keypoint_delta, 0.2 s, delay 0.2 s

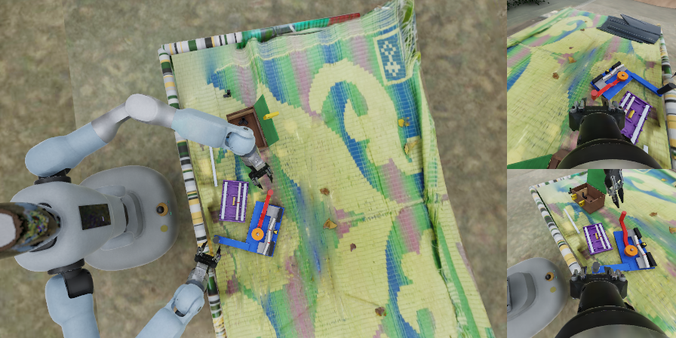R -172 1310 -200, 15 86 48, 94 3 -35, 55. L 57 1311 53, 34 79 -51, -82 -2 -58, 47. Camera 1429, 0 100 9, 100 0 0

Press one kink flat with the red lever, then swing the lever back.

R500500500497501499505500496 L501504488500493489506496497
